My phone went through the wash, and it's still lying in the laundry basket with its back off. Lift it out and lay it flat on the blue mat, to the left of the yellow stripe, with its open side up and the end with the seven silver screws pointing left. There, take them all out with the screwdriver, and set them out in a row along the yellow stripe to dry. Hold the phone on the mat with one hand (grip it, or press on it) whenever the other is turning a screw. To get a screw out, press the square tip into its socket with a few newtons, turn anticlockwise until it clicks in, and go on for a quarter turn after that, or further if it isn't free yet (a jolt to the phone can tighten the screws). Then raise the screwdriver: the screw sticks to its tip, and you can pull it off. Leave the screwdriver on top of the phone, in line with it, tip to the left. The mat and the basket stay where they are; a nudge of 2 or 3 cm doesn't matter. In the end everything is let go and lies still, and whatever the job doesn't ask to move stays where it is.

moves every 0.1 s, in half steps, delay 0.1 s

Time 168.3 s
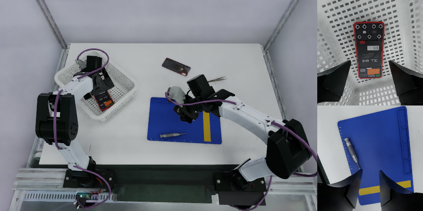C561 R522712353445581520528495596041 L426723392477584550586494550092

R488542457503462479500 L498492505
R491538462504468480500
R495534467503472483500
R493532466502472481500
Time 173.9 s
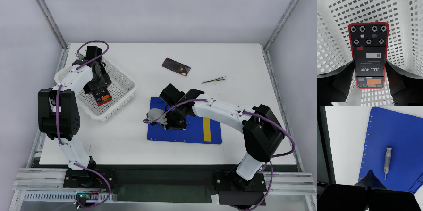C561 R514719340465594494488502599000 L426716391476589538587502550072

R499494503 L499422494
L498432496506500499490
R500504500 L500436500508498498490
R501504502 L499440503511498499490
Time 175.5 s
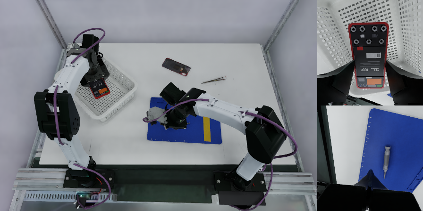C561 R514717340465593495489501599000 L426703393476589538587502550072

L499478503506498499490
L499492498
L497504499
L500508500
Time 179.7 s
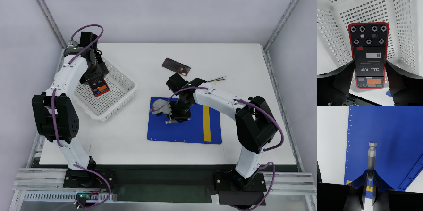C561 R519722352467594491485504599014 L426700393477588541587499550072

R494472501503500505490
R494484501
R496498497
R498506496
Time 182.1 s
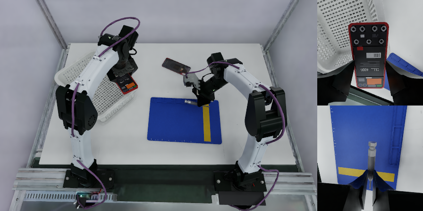C561 R542716372441580491509518598014 L459693391477590536585501552072

R555494538481514526490 L574486456495488504490
R555492536481514526490 L571492453495488504490
R546494532485512520490 L569498450498488505490
R537496527487510515490 L567502449501488506490
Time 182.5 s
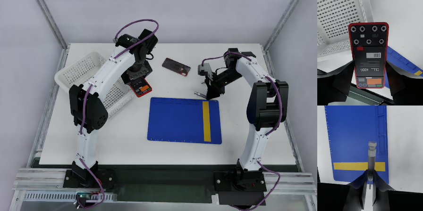C561 R553716381433574493518526595014 L474693387477590535585501553072

R531500523492508511490 L564504448501488506490
R517498512493504508490 L538498462501490506490
R505498502494500507490 L534506464501490506490
R498498492494498507490 L530516461501490506490
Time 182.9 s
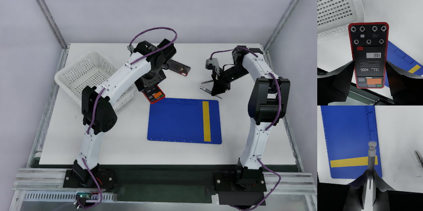C561 R559717386430571495523529593014 L487696380476590536584501554072

R496498491496498506490 L540526454502490508490
R497498493496498506490 L530524460500492509490
R497500493 L536536459501494506490
R497500495 L537542465504494505490
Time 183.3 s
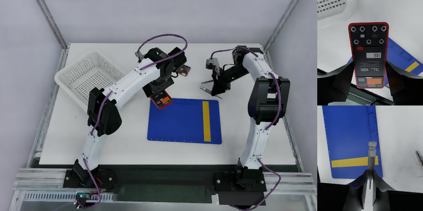C561 R558716386429570494523530593014 L495699375475589537583500555072

R498500496 L545546470510494502490
L538534482511494499490
L542542476511494499490
L536552472507494501490
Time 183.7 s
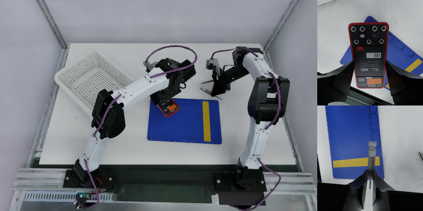C561 R558716385428569493522532592014 L503706371476589539583498555072

L533562467506494504490
L523548474504496505490
L522552472506496504490
L519554474506496504490
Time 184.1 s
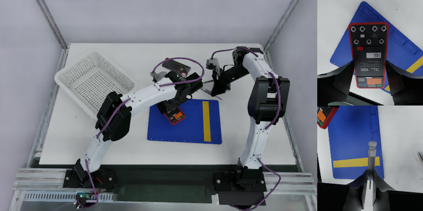C561 R558716385428569493521532592014 L509715366476588541583497555072

L516556473507494506490
L511556477504496505490
L503552483504498505490
L495546489503498501490
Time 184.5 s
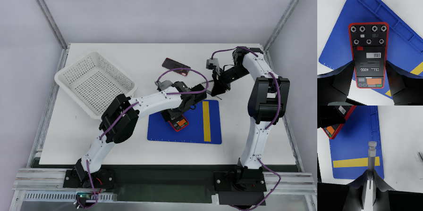C561 R558716385428569493521532592014 L513725362476587543583496555072

L492540493502500499490
L489532496499500503490
L486522498498500505490
L489508501496500506490
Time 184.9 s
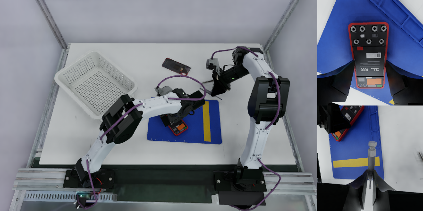C561 R558716385428569493521532592014 L513732360477587543583495555072

L486506498495500509490
L483510492493500512490
L482514491493500512490
L482514491493500512490
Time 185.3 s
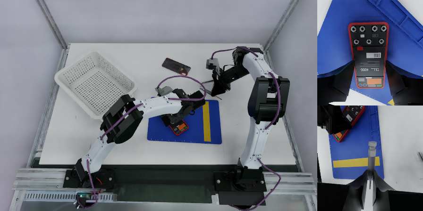C561 R558716385428569493521532592014 L514733361477587543583495555072

L482512491493500512490
L484510494494500511521
L485506496494500510521
L488498497496500506518
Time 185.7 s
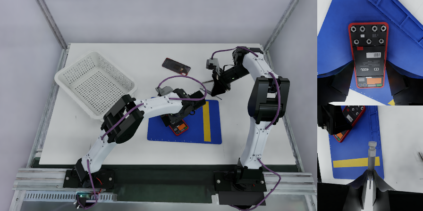C561 R558716385428569493521532592014 L514733361477587543583495555081

L488490497496500506500
L489478496497500504500
L490470498498500501500
L490466498
L490460498500500500500
L489454496501500497500
L489448496
L489444496503500496500
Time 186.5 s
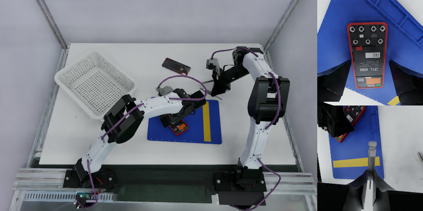C561 R558716385428569493521532592014 L514733361477587543583495555091

L489440494
L486446493
L484454494
L483460492
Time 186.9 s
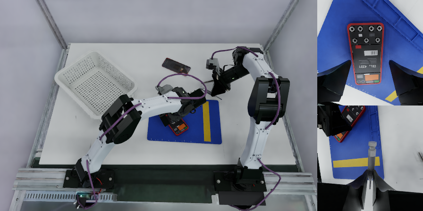C561 R558716385428569493521532592014 L515730362479587545583492555091

L483462492
L483462492
L481462493
L484464494
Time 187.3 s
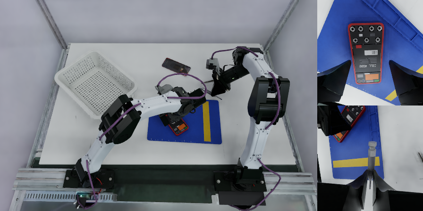C561 R558716385428569493521532592014 L514729361479587544583492555091

L489474494
L492488497
L497500499
L498506501
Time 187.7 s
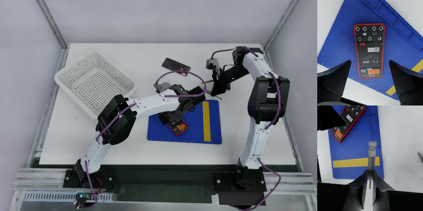C561 R558716385428569493521532592014 L513724361479587544583492555091

L501506502
L503506501
L501506502
L501506502
L503506501
L503506501
L501506502
L501506502
L502504495487506495500
L500500487472514493500
L500498482457520489500
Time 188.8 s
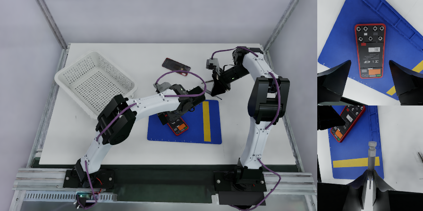C561 R558716385428569493521532592014 L512724360479588543584493554091

L501494479448522487500
L502492472444524484500
L502498466440526486500
L504506467446524488500
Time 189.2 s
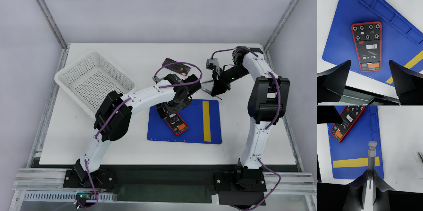C561 R558716385428569493521532592014 L513720362489595530587495549091

L509508476450520488500
L506506475452518487500
L504504471452518487500
L500508467460538495500
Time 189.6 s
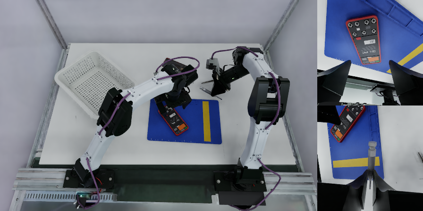C561 R558716385428569493521532592014 L515718363497599514590497543091

L498510468469556499500
L497512466477596502500
L496512469482626504500
L495512471485648505500
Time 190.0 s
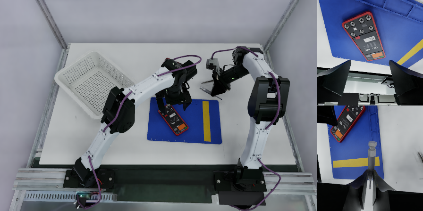C561 R558716385428569493521532592014 L515718363500600505598499519091

L494514474487662506500
L495514471486668507500
L494514472486672507500
L494514478487672506500
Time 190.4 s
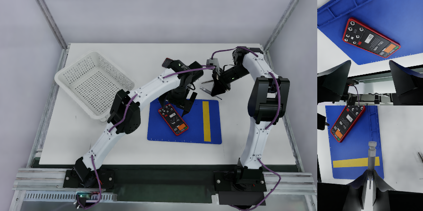C561 R558716385428569493521532592014 L515718362500600504587502450091

L493514481487672506500
L497514484487672506500
L498512486488672503500
L504500489490672498500
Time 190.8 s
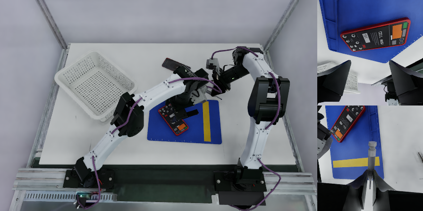C561 R558716385428569493521532592014 L513721361495600500526502403091

L511486495492672493500
L521474501493648486500
L525472501495626485500
L525482497492588477500
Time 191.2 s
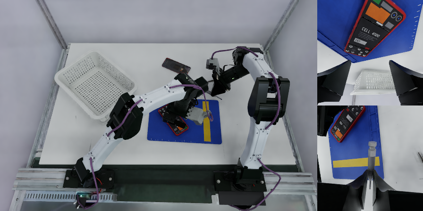C561 R558716385428569493521532592014 L512721361492600500454496411091

L522494490483560473500
L525498484476544463500
L533496480467536454500
L532492483464530446500
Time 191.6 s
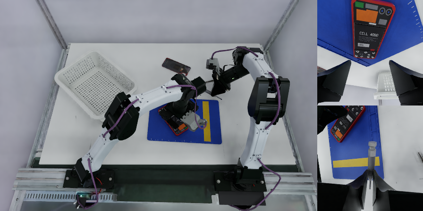C561 R558716385428569493521532592014 L513722361499600496428496430091

L535486481462530443500
L537486476461530441500
L538484469461530441500
L530486466464524451500
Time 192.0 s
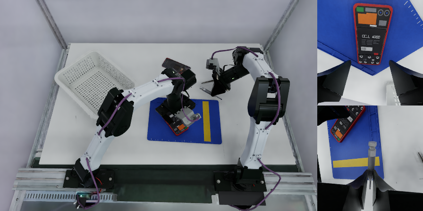C561 R558716385428569493521532592014 L514723362516597481421501438091

L521486466469518462500
L515486466473512471500
L512486465476508478500
L509488467479506483500
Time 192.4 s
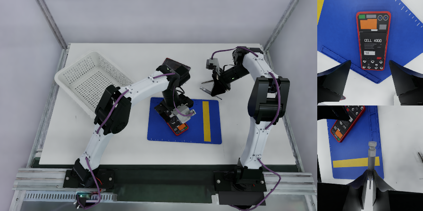C561 R558716385428569493521532592014 L516723362526592471417506444091

L507490468481504487500
L505490469481502489500
L505490469484502490500
L504490471484502490500
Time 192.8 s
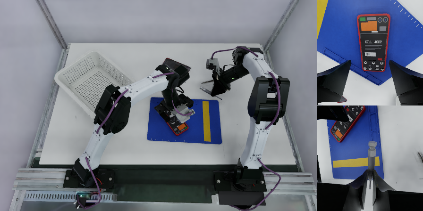C561 R558716385428569493521532592014 L516723361528591469417507445091

L503492474485500492500
L503490479488500493500
L504488485492500493500
L504490489496500495500
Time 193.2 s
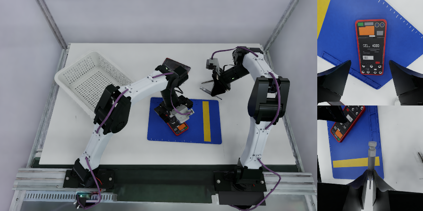C561 R558716385428569493521532592014 L516723358530588464417506445091

L505490496
L503494501
L502498504
hold
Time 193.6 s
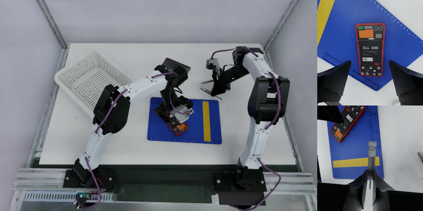C561 R558716385428569493521532592014 L517722357532587462417506445091

hold
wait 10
L498522505497498504500
L496540511496498506500
L496554511494498510500
